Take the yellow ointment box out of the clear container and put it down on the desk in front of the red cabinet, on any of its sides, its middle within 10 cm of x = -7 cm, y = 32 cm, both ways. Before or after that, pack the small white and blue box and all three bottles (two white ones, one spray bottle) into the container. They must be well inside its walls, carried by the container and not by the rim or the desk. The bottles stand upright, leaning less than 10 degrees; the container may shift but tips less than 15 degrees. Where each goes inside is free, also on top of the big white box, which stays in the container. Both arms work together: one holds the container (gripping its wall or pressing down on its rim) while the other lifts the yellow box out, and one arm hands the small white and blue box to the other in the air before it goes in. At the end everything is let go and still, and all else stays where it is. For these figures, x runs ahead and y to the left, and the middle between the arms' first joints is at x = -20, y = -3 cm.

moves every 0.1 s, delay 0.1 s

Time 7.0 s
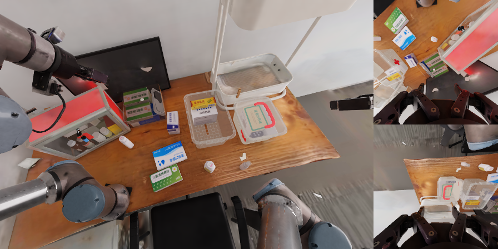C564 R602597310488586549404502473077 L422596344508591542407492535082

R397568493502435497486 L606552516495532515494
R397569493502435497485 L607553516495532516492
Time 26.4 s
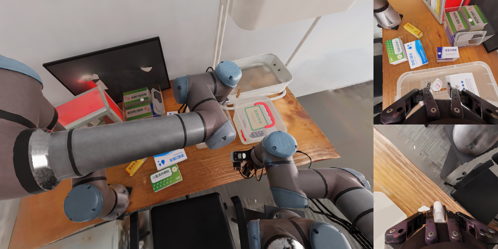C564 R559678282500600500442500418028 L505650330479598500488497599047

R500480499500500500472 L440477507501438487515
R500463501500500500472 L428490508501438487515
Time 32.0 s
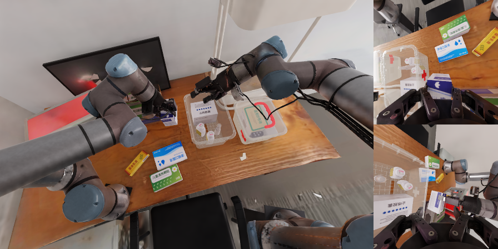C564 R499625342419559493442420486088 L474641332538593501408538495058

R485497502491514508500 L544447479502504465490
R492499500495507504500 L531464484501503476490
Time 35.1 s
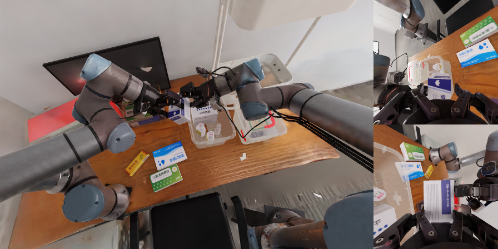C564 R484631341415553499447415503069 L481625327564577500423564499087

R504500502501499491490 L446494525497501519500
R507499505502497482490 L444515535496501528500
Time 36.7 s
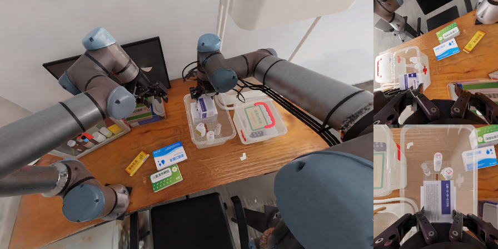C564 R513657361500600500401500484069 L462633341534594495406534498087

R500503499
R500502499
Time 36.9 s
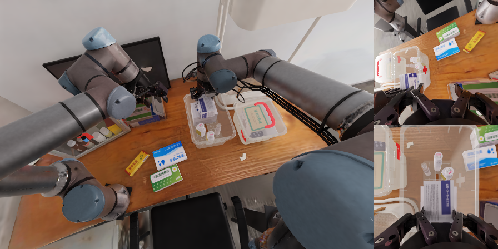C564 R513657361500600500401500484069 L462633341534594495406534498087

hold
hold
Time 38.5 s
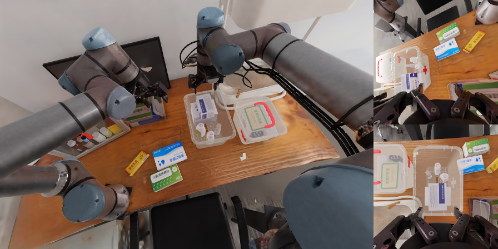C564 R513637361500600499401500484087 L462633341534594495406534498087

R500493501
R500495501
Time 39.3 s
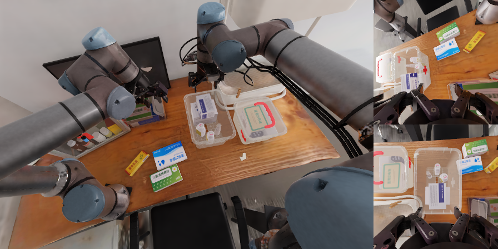C564 R513635361500600500401500484087 L462633341534594495406534498087

hold
hold
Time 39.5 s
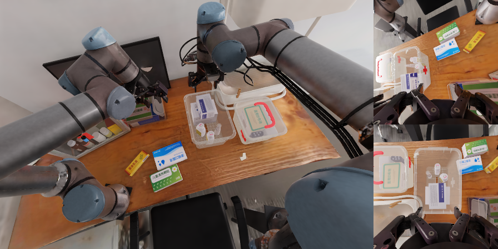C564 R513635361500600500401500484087 L462633341534594495406534498087

hold
hold
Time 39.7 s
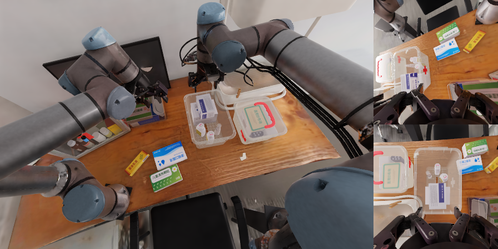C564 R513635361500600500401500484087 L462633341534594495406534498087

hold
hold
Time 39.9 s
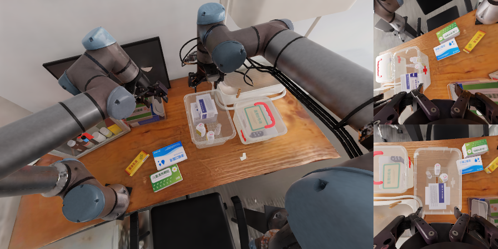C564 R513635361500600500401500484087 L462633341534594495406534498087

hold
hold
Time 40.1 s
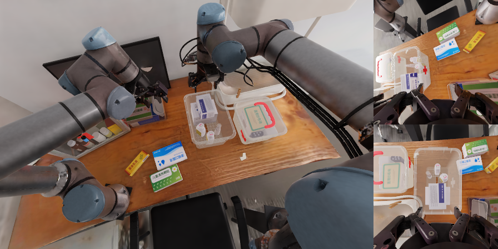C564 R513635361500600500401500484087 L462633341534594495406534498087

hold
hold
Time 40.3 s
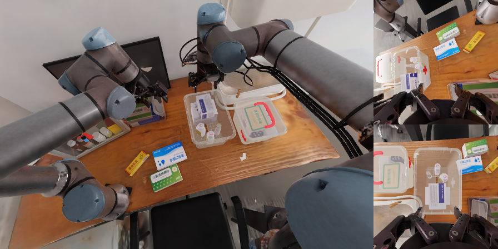C564 R513635361500600500401500484087 L462633341534594495406534498087

done
